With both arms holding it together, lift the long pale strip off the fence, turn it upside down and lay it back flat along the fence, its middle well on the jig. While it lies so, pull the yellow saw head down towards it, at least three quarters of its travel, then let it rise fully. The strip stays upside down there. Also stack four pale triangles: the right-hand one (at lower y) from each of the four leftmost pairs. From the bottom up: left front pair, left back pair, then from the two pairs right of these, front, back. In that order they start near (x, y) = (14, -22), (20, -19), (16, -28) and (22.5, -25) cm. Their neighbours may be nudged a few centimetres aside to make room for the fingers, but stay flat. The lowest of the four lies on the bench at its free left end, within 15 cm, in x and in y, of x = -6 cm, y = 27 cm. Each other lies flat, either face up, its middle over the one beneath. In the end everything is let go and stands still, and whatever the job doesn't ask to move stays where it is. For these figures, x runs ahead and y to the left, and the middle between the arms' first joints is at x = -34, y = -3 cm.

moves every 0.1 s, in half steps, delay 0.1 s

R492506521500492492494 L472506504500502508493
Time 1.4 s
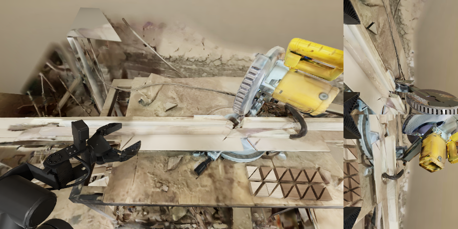C550 R614621262522526594597497478108e550640147 L468625336567528568572496431108e401635219

R481514541499486484494 L444512507501504518493
R471526550497482484489 L428516511501502523488
R472528552497480484491e553468469 L428516511500502521491
R474526552497480484488e563468474 L428516511502502520489e457450488
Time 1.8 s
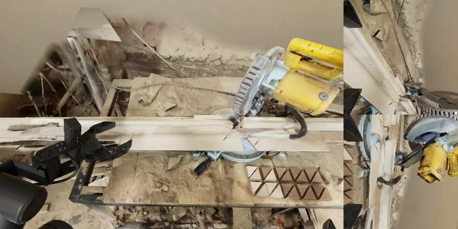C550 R611622271516522596598483488098e556637144 L455628337565536567569507428097e395630219

R473532548495480485492 L428518509502502520492e459450488
R473526550497482482489 L429522507501504523489
R474522552497482482492 L430518509501504523492
R475520554497482484489 L430516509500502521489
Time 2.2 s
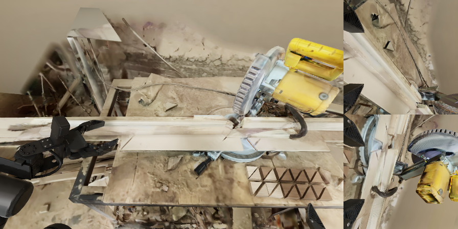C550 R606627281506524597595470501087e567633143 L441631339561545566565519427085e388621217

R476518553499482484492 L430516509500502521492
R478518551499482482488 L430516509500504521489
R478520551499482482491 L430516509500504521492
R476518553499480482489 L430518509500502521489
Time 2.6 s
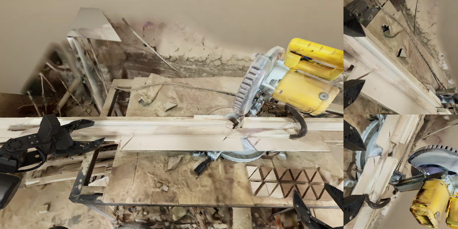C550 R602631292497524597590458513074e577632148 L427634341555553565560529425073e384615217

R476518553497482482492 L431516508500502521492
R478516553499482482489 L431516508500502521489
R476516551499482482492 L430516509502504520492
R478520553499482482488 L430516509500504521489
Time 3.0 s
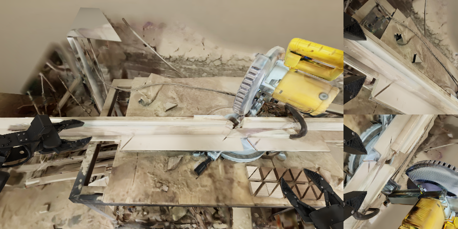C550 R597634301489526596582448524064e586630155 L415637343549559564554537425063e381610217

R476516553499482482492 L430516509500502521492
R480518552499482482488 L431514508502504520489
R478514553501482481492 L429516507499504519492
R480516552498482480489 L430516509500502521489
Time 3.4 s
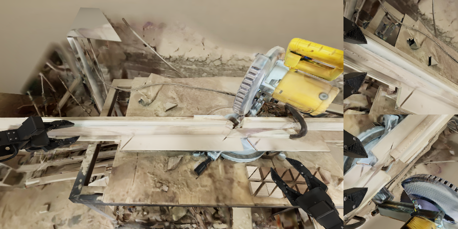C550 R593638311480529594570438534052e594629165 L401640345541565564546546424051e379606218

R478514553498482480492 L430514509500502521492
R481512554501482481488 L431514508500504521489
R478514553499482482491 L430514509500504521492
R481516554499484482488 L431516508500504521489
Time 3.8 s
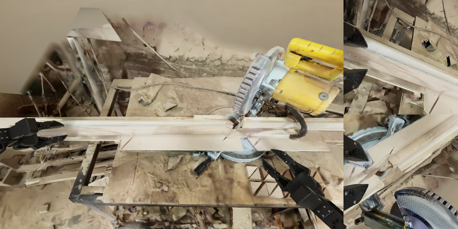C550 R588642321472534590556429544040e598629177 L386642347532570563536553423039e377603221

R479512554501482483492 L431516508502502520492
R479514554499482482489 L430514509501502518489
R481512554499484482492 L430514509499502519492
R479510554501482481489 L430514509500502521489
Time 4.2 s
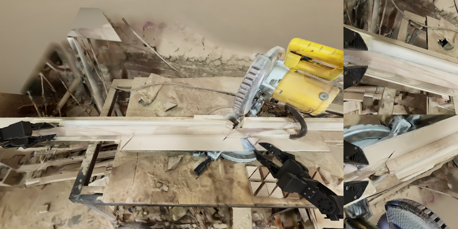C550 R584645332466539586539423551028e600629190 L372646348523574563526558423027e375600224

R479514554501482481492 L431514508502504520492
R481512554499484482488 L430514509502504520489
R479512554499484482491 L430514509500502521492
R482510549499484484491 L435512507499502519491
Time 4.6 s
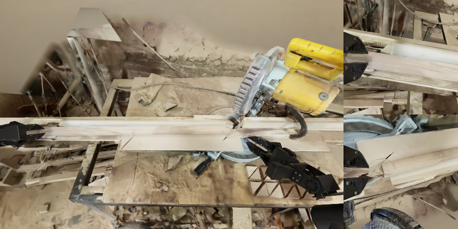C550 R579649343461545580519419555014e599627205 L356649351512576564513562423014e373597228

R484510543500486487494 L447510506500502515494
R490506535501490489500 L456510505502502512500
R494502521500496494500 L476506503500502506500
R495502516498496494493 L482506501499502504492
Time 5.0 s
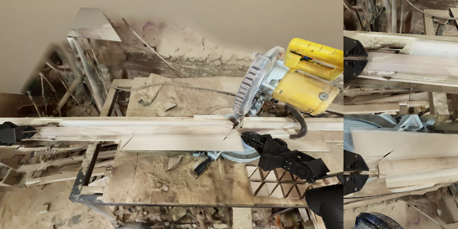C550 R576651349458548577510418556007e598624215 L348650352506576564507564423007e372596232

R493506517498494494493 L480504502500502506493
R493502519500494494500 L477506501500500506500
R496502514500496494500 L484506503500500506500
R495502512 L486504502
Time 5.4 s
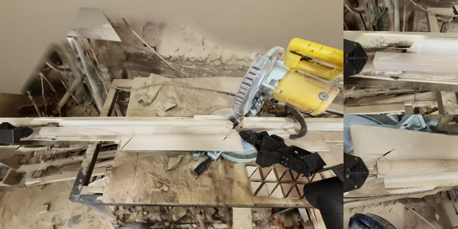C550 R575652352458550575504418557000e597622219 L344651352504577564504564423000e372595233

R495502512499496498500 L488504502499502504500
R495504510499496496500 L486504502
R499502511501498496500 L488504502501500504500
R496502507501496496500 L490504501
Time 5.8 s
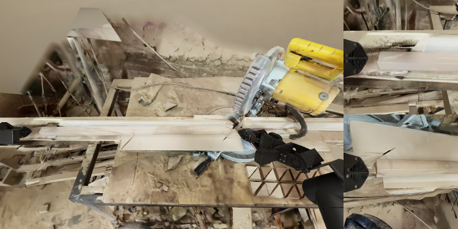C550 R574653355457551574501418557000e597621223 L341652353502576565501565424000e372594235

R497502505 L496502499
R499498504
hold
hold
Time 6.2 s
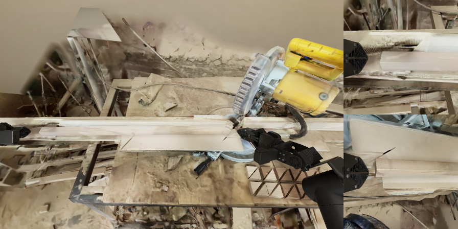C550 R574653355457552574499418557000e596620225 L340652353501576565501565424000e372595235

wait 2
R496520516 L502520512
R493542531 L504538526
R487546533 L507544529
R488536531 L508538525
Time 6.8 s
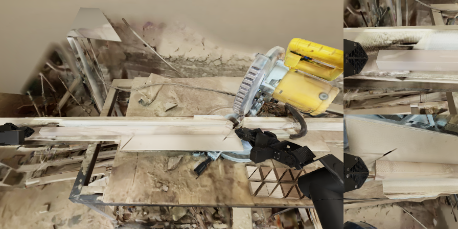C550 R573658359457552574499418557000e594619229 L341657356501576565501565424000e372595238

R487520519 L513524515
R484508509 L517510507
R478502503 L526502504
R468502499 L530502501
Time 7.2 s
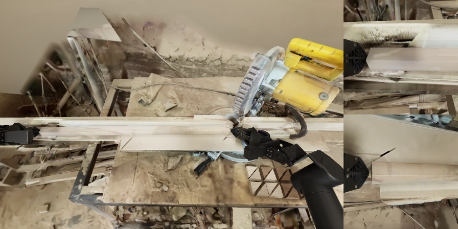C550 R570662363457552574499418557000e591620231 L344661359501576565501564424000e372596240

R476504470499502502500 L520502498500504500500
R478504440501504502500 L518502499498510499500
R475504426501504502500 L518500499499512498500
R472504423501502502500 L516500499499512498500
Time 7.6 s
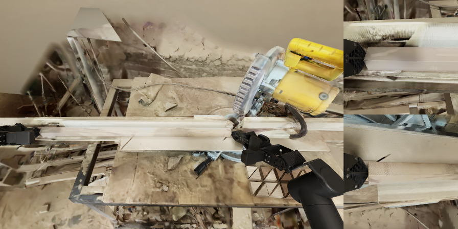C550 R570662355462553576502418557000e593625220 L344661358502577564499564423000e372596240

R470502423501502502500 L516500499500512500500
R470502423501502502500 L516500499500512500500
R469500426501502504500 L516500499499512498500
R469500426501502504500 L516500499499512498500
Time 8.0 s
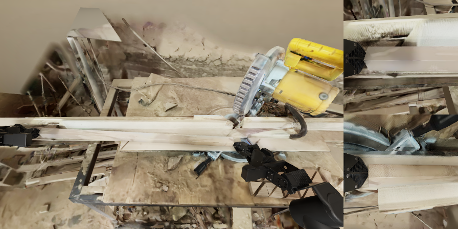C550 R570662341467552578506418557000e596630204 L344661357505577564494564423000e372595241

R470500423501502502500 L517498501501512498500
R470500423501502502500 L517498501501514498500
R493498450 L497496505499510498500
R516498476 L476496511
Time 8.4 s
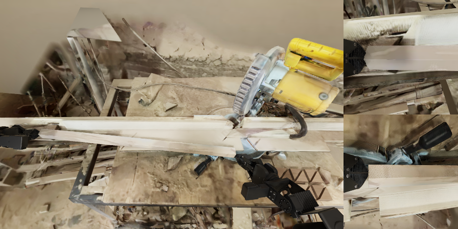C550 R568662328469552579508418557000e597631191 L344661357510577563490564424000e371593243

R510464491498500501514 L489464503500502500514
R498434492496502499508 L505436490498498501508
R464438498494498502506 L537446491496500499505
R460470506486500502500 L556472493492500500500
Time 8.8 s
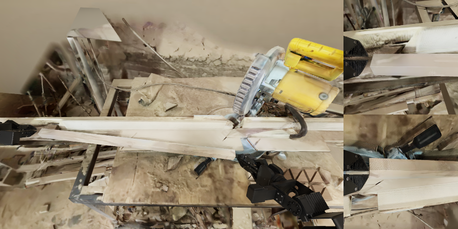C550 R568654326468555577508421560007e598631191 L345652356510579561490562422006e371591243

R449486509482500503510 L569490494488502502510
R445486511482498503510 L571496493485502500511
R445490511480498504508 L571498493485502500508
R445490512480500504500 L571498493485502500500
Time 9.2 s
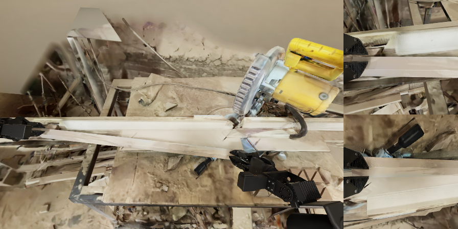C550 R559654327467565569510430571014e596632199 L357651355510584554489554417014e371591240

R445490512482500503512 L571498493485502500512
R443490513482498503511 L571498493485502500512
R445492512480498504508 L574498494485502500508
R449492511480500504500 L574498494485502500500
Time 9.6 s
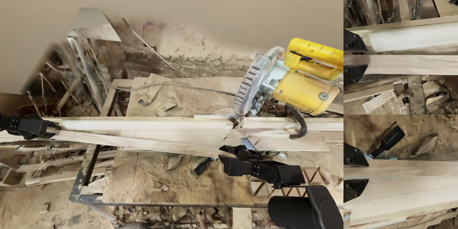C550 R547653329465575556512444582026e591632212 L373651353510590542489543411026e371590240

R449492511480500502513 L574498494485502500512
R447494512480498502512 L571498493485502500512
R448494514482498503509 L571500493485502500509
R450494513480500504500 L571500493484502501500
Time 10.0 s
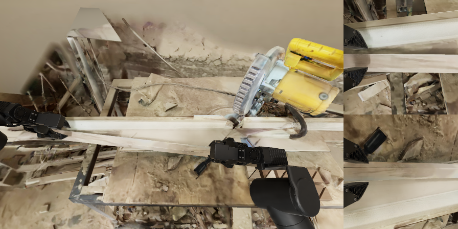C550 R538653331463581546512455589036e586630223 L385651352510594534488535407036e371588244

R449494511480500502512 L573500492484502501512
R449494511480500502512e483460562 L573500492485502500511
R449496511480500502508e487452560 L572502491485504500508
R453494512481500499500 L570502491484502501500
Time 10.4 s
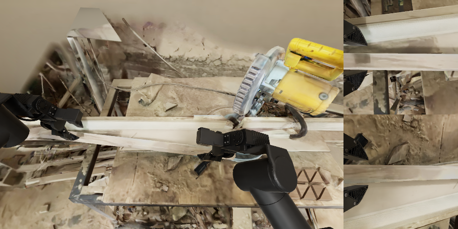C550 R526653333461587531514472595048e580624236 L401651350510597521487522403047e371586253

R453494510482498501512 L565500493485502500512
R459496508484498503512 L556500493488502502512
R471496507486500502509e494456535 L544500493490500501509
R482498503492500500500e511458524 L526500496
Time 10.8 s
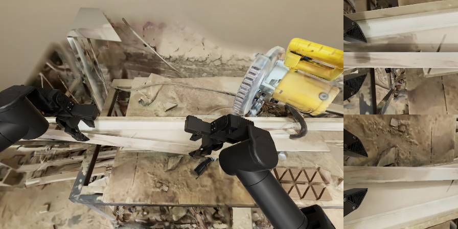C550 R517652334458589519513485598059e575618245 L413651349509599512487513402059e373584261

R496496507497502497500 L520502496496502499500
R490500503494502500500 L522500496494500500500
R484500501492500502500 L522500497
R488498502e503470516 L518500499498500501500
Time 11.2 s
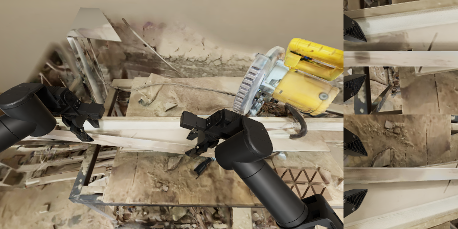C550 R515652335459590516514488598059e575612249 L417651348509599509487510401059e374583265

R490498501496500499500e508466514 L516500497496502499500
R499498504495500497500 L516498497
R493500504 L512498498
R492500500496500501500 L514500498498500501500
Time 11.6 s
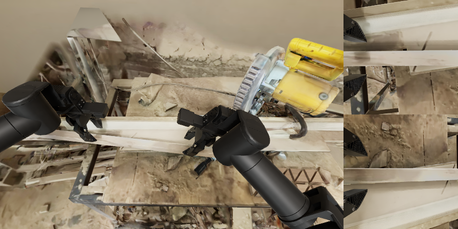C550 R513652335459590514514491599059e575608251 L419651348509599507486508401059e375583267

R492498500e501480510 L514500498
R496500499e504482507 L508498498
R507500502
hold
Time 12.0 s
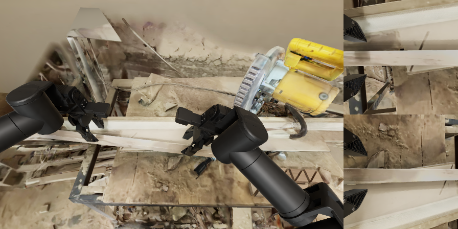C550 R512652335459590513514492599059e575606252 L421651348509599506486508401059e375583268

hold
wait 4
R499526504496500499500 L499528502496498499500
R500552508492498500500 L499554504492498500500
R497558503492498500500 L499558502490498503500
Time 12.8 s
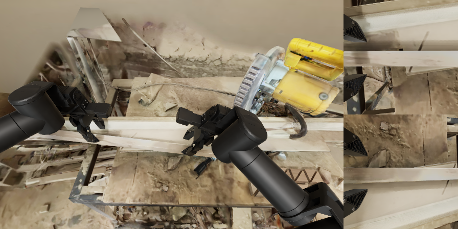C550 R512656336459591510513495599059e574607252 L421656348510599504487505401059e376583270

R498552501492500502500 L498550499492500502500
R495530497494500502481 L498530499496500501480
R497514497498500501481e505488503 L498512499498500501480
R495502497500500500465e509484503 L501504502500500500465
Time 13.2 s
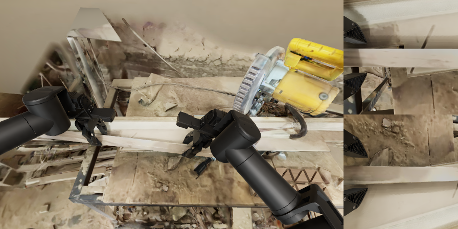C550 R511663336457590507513498599046e572608253 L421662348509600501487502401044e377582273

R507498502499500498474 L499502502500500500475
R500498500500500500483 L498502501500500500484
R500500500500500500489 L498502501500500500488
R500480500508500500489 L498482499506500500488
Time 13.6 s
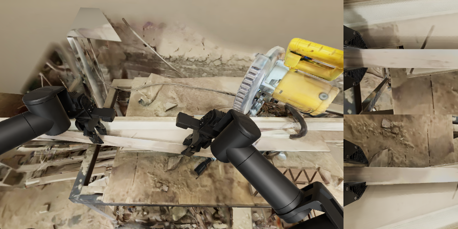C550 R512663336458591507513498599032e573606253 L421662348509600501487502401032e377582272

R499460498514500498489 L499462498515500500488
R502448499518500497490e535480491 L501450498518500497490
R502446501518500499490e536476493 L502446499518502497490
R504466501510500499490 L504466499510500497490
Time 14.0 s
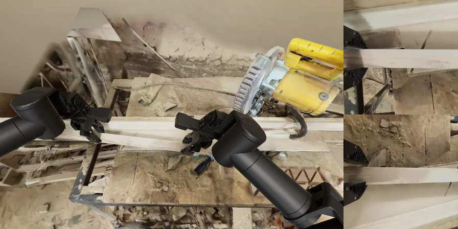C550 R511655336459590516513488598032e577605251 L420654348510599511487513402032e375583267

R505488503 L504486501
R503496503 L502496501
R503496503 L501496502
R502496501 L501496502
R501496502 L501496502
hold
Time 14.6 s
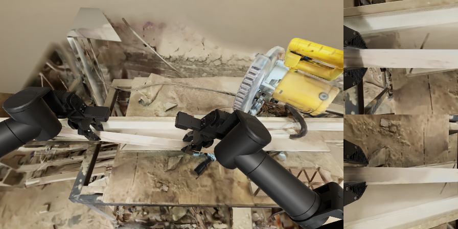C550 R512653336459590518513486598032e579603251 L421653348510599512487514402032e374584264

hold
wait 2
R502490499516500497490 L499488498516500499490
R501480498532500495490 L501478498532502496490
R501478491538500495490 L501476491536502495490
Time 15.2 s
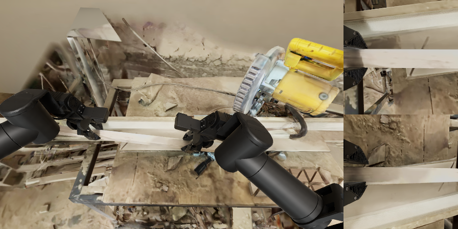C550 R512650336461588528513475596032e582605248 L421650348512596524488526404032e373585258

R501480491536500495490 L501476491536502495490
R501484491536500495490 L501482491536502495490
R501490491536500495490 L501488491536502495490
R503498489536500495490 L503496491536502495490
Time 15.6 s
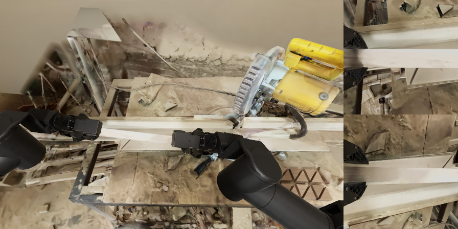C550 R511646336464577552511448585032e588611241 L421645348515585550488552415032e371590241

R503504491536502495490 L503502491536500495490
R501512489534500496490 L500510487534500494490
R501514491534500496490 L500514487534500494490
R501520491534500494490 L500520487534500496490
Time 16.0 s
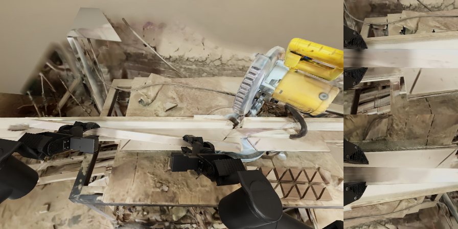C550 R512645335467561572509426567032e592618232 L421645348519567572491574434032e373594225

R501524491534500494490 L501526489534500496490
R500534492534500496490 L501534489532500495490
R499540490534500496490 L499540490532500495490
R499548490534500494490 L498548488532500495490
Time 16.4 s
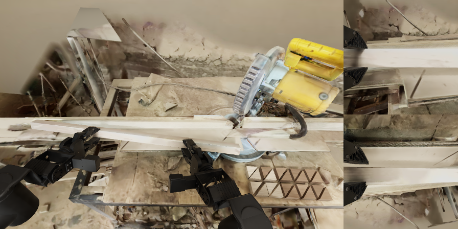C550 R512649335469540586506410544032e593624223 L421648348521544588493590457032e376598216

R500548492534500494490 L499552490532500495490
R500550494530500495490 L501554491530500495490
R500548494528500496490 L501550491527500494490
R501544496522500497490 L500546494520500496490
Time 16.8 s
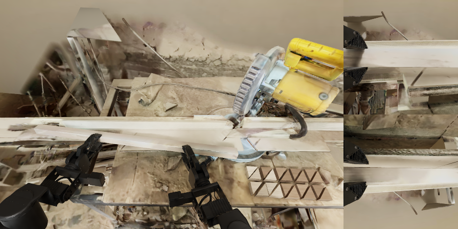C550 R512657334470518594503402520032e591630217 L421656347522520595497598480032e379604214

R499542496514502498490 L498544494514500498490
R499522498508502498514 L499526498508500498514
R499510498502500499510 L499512498502498499509
R499500498500500500528 L502500499500500500528
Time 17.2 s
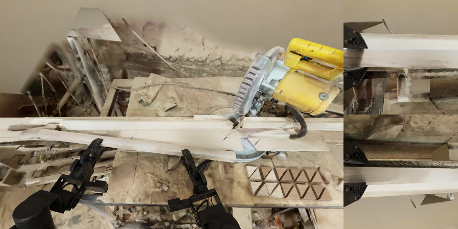C550 R512663334471512595502401514040e588633215 L420662346522514597498599486040e381609215

R498502499500500500523 L504500499500500500522
R495502497484498503516 L504500499484500503516
R495504497466498506506 L505500496468500504505
R500488500464500507500 L504490499466502504500
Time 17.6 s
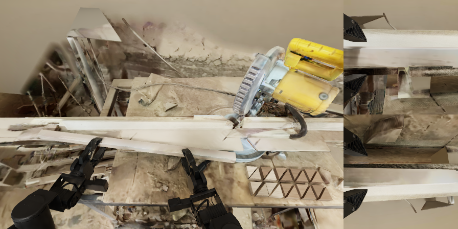C550 R512664333470524592503404526061e589632216 L421663346521526594497596474061e380606216

R500486500466500506500 L502492499464502507500
R498490501466500506500 L500492500464502507500
R499490502464500505500 L502490499466502506500
R494488502464498507500 L502492499466500506500
